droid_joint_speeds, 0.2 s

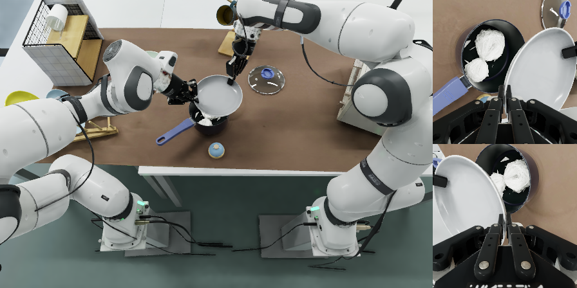R joints 6 16 28 -97 22 98 -25, 418 -6 191, -44 29 -85, 69 -50 -53, 8. L joints -33 -39 -6 -158 -39 141 -25, 329 122 190, 16 -53 -83, 23 -80 55, 6. Camera -207 19 930, 44 3 -90, 3 -100 -1

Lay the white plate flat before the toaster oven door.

[-0.02, 0.00, 0.02, 0.00, -0.01, 0.01, 0.00, 1.00, 0.01, -0.04, -0.02, -0.03, -0.01, 0.02, 0.02, 0.50]
